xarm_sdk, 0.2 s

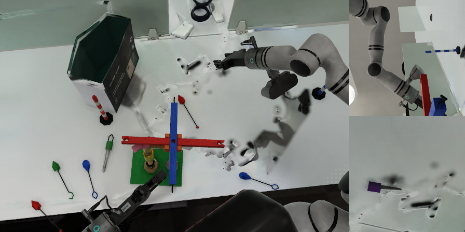R 457 -358 177, 62 10 -78, -4 99 10, 40. L 249 4 295, 17 -99 -4, 5 5 -100, 28. Camera 124 49 1017, 30 -20 -93, -57 -82 0
right.set_servo_cartesian([456.7, -358.2, 177.3, 172.5, 38.1, 177.5])
right.set_gripper_position(535)
left.set_servo_cartesian([248.8, 4.2, 294.7, -92.6, 3.1, -170.5])
left.set_gripper_position(373)

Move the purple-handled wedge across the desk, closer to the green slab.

right.set_servo_cartesian([465.0, -380.1, 158.2, 174.2, 39.4, 174.1])
right.set_gripper_position(546)
left.set_servo_cartesian([248.7, 4.1, 294.9, -92.6, 3.1, -170.5])
left.set_gripper_position(382)
